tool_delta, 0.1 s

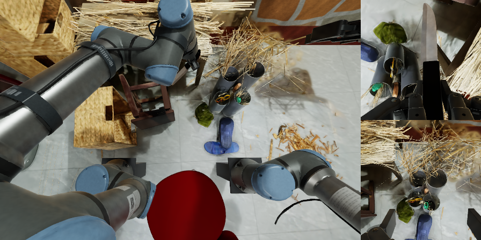R 371 324 295, -2 86 51, 100 2 2, 88. L 48 553 392, 19 95 25, -45 -14 88, 24. Camera 1183, 1 97 24, 100 -1 0

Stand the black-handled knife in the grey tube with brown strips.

L452508529496487494476
